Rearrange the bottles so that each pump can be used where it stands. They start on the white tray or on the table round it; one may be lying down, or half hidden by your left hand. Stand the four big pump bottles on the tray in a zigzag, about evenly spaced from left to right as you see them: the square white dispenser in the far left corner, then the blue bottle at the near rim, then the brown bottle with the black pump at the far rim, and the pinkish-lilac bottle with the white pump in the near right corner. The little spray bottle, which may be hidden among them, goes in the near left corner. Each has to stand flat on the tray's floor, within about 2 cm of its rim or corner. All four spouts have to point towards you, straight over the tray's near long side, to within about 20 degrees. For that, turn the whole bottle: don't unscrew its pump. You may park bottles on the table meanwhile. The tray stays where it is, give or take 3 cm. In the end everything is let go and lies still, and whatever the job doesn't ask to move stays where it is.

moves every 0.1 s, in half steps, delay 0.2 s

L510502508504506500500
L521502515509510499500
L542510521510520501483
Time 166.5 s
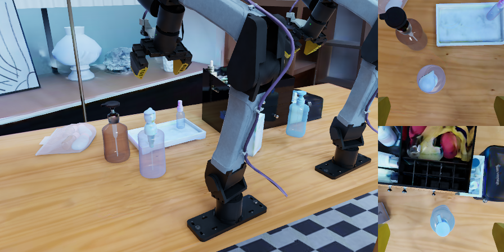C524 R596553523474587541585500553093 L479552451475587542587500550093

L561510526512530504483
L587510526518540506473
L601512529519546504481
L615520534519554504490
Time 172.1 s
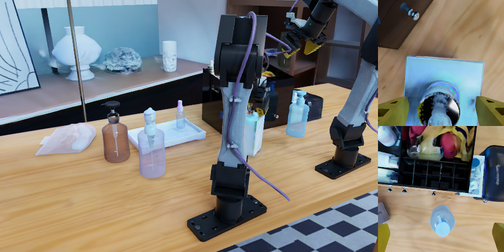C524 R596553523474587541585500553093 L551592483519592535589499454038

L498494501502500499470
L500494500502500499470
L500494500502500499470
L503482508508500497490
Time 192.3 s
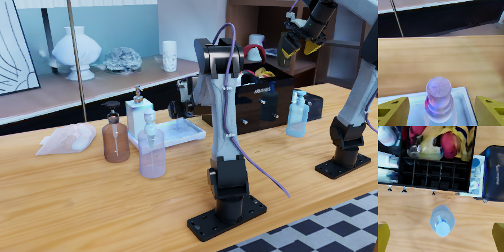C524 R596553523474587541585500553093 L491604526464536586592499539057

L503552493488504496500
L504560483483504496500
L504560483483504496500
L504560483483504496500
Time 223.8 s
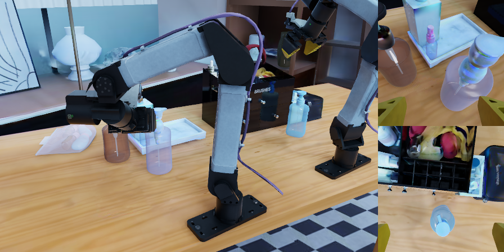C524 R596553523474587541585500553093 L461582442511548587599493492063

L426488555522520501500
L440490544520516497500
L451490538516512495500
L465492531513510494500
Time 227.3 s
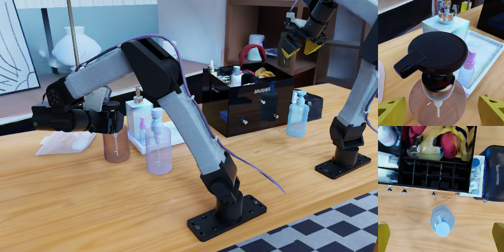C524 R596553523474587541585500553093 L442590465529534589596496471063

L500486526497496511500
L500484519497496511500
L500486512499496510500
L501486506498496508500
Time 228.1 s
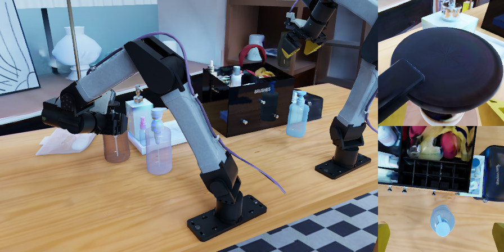C524 R596553523474587541585500553093 L443593470527534590596497472063

L499478498
L500478500
L500478500
L500478500500498507500
L499478498500498507500
L499478498500498507500
L499480498500500507500
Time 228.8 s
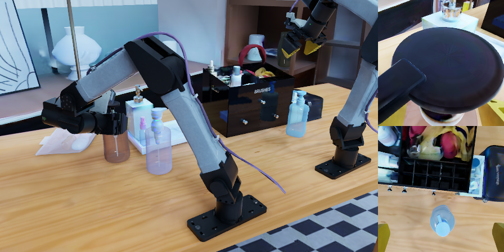C524 R596553523474587541585500553093 L443593470527534590596496473063

L500482500500500507500
L500482500500500507500
L499482498500500507500
L499482498500500507500
L499482498500500507500
L500482500500500507500
L500482500
L500482500
L499484498
L499484498
L499486498
L499490498
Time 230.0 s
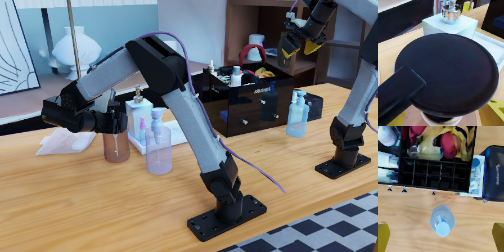C524 R596553523474587541585500553093 L443591470527534590596497473063

L499492498
L499492498
L500492500
L500492500
L499492498
L499492498
L499492498
L500492500
L499492498
L499494498
L497496499
L498496501
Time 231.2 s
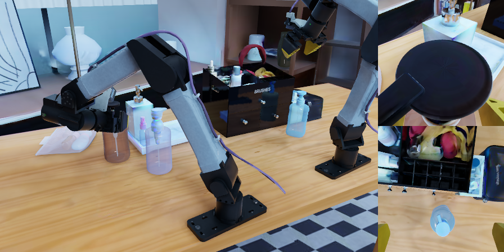C524 R596553523474587541585500553093 L443591470526534590596498473063

L497496499
L497496499
L497496499
L497496499
L497496499
L497496499
L497496499
L500496500
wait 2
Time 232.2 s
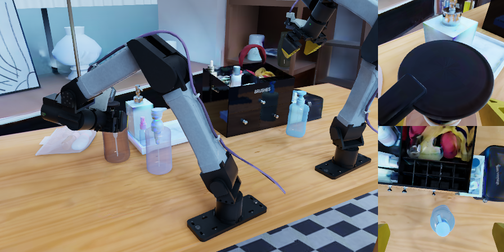C524 R596553523474587541585500553093 L442591470526535590596499473063

hold
hold
hold
L500502500501500497460
L502504499501500497460
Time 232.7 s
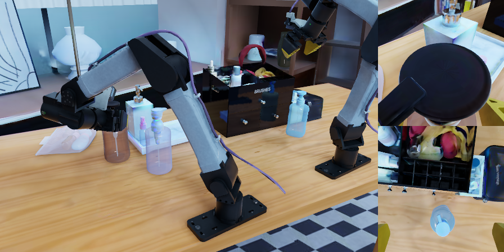C524 R596553523474587541585500553093 L442590470526535590596499473063

L502504499501500497460
L502504499501500497466
L502504499501500497466
L500504500501500497466
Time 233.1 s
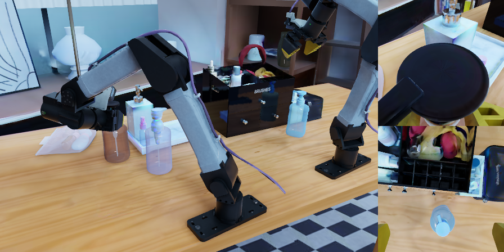C524 R596553523474587541585500553093 L442590470526535590596499473034

L503478501504500500490
L504454502507500500490
L504444502507500500490
L504436502507500500490
L504446502
L506458501504500495490
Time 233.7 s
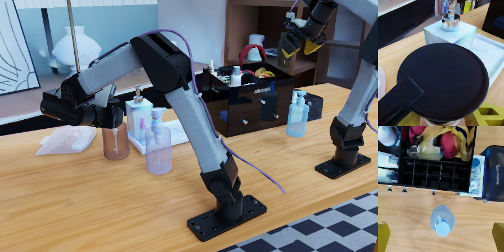C524 R596553523474587541585500553093 L442587470525535590596501473034

L503490501502500492490
L500514500499500491490
L500516500500500493490
L501514502500500493490
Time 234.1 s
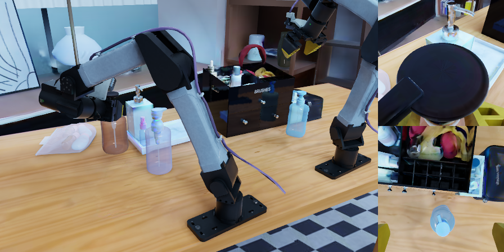C524 R596553523474587541585500553093 L442583470525535590596502473034

L501514502500500493490
L501514502500500493490
L501514502500500493490
L500514500500500493490
L500514500500500493490
L500514500500500493490
L501514502500500493490
L501514502500500493490
L501514502500500493490
L501514502500500493490
L501514502500500493490
L504502500502498492490
L509492499503498489490
L511472498503492493490
L511452498506488499490
L515426493505478504490
L511402491503472512490
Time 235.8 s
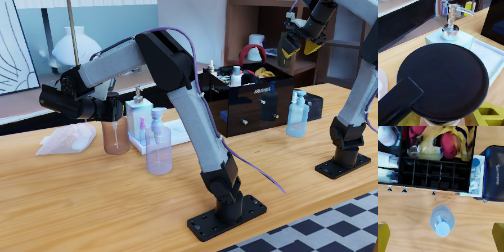C524 R596553523474587541585500553093 L443583470525535590597497475034

L517386494504464514490
L521382496504456514490
L532388506504448510490
L533386515506442510490
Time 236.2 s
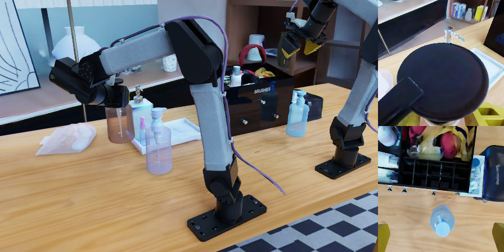C524 R596553523474587541585500553093 L450568467510535593599500490034

L533396527510436508490
L532408532512432509490
L527430535515432505490
L517444534517432504490
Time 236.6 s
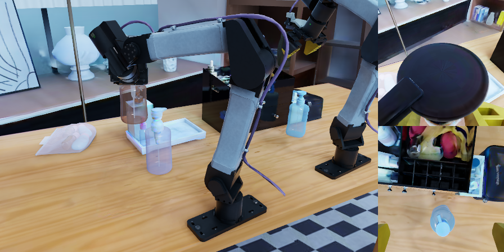C524 R596553523474587541585500553093 L463553471489535593599503511034

L506458532517432504490
L502464529518432506490
L497478533517432504490
L493490538515432505490
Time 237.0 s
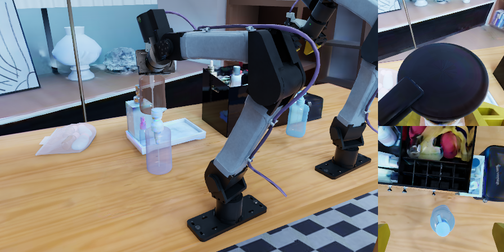C524 R596553523474587541585500553093 L474552479471537588595500531034

L491490539519432507490
L490490541521430508490
L491484550526428507490
L493470556531424509490
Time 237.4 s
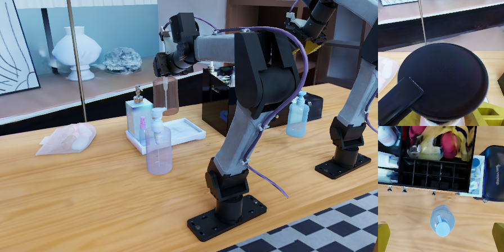C524 R596553523474587541585500553093 L482557487455540580588501548034

L485480563533420508490
L481480568536416508490
L468492562531416512490
L462510552523420514490
